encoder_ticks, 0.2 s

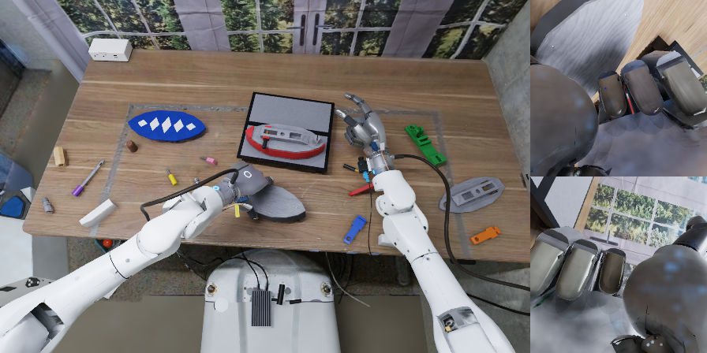R joints -51 -31 -21 -81 38 17 -1, 642 -201 168, 44 89 10, -80 35 49, 95, tips -81 -111 226, -87 -228 224, -31 -144 132, -12 -150 120, 3 -158 114. L joints 43 49 49 -123 58 10 -32, 432 27 40, 4 5 -100, 94 -34 2, 89, tips -82 115 222, -85 223 220, -29 146 128, -12 151 121, 5 160 111. Camera 121 -9 855, 42 1 -91, 0 -100 -2
1467,1693,1813,1129,2482,2244,2037,95,-81,-111,226,-87,-228,224,-31,-144,132,-12,-150,120,3,-158,114,2535,2604,2608,645,2707,2158,1680,89,-82,115,222,-85,223,220,-29,146,128,-12,151,121,5,160,111

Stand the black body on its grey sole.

1467,1693,1813,1129,2482,2244,2037,95,-81,-111,226,-87,-228,224,-31,-144,132,-12,-150,120,3,-158,114,2535,2607,2607,643,2705,2158,1681,46,-82,115,222,-85,223,220,-29,146,128,-12,151,121,5,160,111
